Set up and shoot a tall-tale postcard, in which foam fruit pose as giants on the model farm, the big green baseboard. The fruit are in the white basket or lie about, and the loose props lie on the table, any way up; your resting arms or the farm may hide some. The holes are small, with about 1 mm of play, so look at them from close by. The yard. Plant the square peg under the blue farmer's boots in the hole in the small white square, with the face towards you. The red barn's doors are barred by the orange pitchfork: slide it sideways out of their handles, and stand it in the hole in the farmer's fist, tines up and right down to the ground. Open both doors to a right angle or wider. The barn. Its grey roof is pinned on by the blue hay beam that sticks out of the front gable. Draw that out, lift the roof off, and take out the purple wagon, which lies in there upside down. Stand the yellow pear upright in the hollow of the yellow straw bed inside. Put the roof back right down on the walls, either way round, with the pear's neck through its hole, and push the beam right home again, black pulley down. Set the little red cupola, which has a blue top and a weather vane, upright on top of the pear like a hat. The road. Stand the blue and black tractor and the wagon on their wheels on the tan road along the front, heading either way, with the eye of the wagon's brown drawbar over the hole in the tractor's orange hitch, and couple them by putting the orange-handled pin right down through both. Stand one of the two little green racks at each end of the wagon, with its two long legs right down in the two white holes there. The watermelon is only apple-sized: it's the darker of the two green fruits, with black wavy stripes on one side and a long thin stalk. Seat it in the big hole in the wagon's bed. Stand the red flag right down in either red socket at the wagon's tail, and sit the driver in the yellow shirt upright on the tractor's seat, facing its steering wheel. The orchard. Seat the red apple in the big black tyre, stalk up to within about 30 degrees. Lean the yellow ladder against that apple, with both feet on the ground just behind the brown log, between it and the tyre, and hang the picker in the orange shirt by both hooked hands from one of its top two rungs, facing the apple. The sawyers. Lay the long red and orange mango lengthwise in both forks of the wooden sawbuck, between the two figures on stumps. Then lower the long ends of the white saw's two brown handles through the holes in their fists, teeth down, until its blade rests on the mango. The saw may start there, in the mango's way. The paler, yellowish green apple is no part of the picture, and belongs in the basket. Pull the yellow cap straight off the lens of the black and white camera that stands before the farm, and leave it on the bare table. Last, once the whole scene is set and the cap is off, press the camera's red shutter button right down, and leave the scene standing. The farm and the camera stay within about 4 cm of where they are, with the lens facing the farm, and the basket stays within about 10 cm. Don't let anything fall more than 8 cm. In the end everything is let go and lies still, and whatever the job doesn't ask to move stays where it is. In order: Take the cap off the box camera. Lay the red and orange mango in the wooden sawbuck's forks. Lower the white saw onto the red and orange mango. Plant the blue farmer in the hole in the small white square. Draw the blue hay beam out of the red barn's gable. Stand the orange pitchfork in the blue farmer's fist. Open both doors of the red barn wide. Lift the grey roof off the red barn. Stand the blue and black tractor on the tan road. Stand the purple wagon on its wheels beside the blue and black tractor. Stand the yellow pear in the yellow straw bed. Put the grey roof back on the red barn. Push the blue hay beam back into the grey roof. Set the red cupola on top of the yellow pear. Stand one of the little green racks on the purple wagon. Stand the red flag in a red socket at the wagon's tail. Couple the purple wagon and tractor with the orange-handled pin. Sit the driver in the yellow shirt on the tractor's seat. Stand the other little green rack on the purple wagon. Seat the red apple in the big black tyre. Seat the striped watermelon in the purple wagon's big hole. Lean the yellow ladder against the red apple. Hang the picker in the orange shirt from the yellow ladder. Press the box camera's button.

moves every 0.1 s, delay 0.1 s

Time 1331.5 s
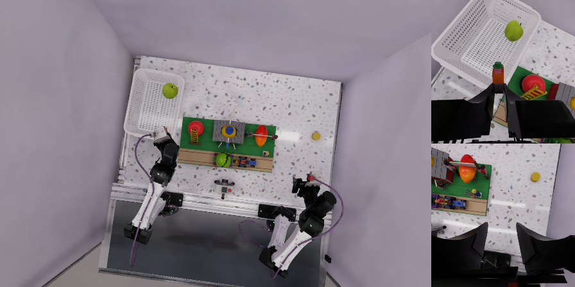C587 R600799224496567574600501504056 L447810273476552582595495531017

L577498516524531506490
L570493509524527504490
L550497507520519501490
L536504506516513499490
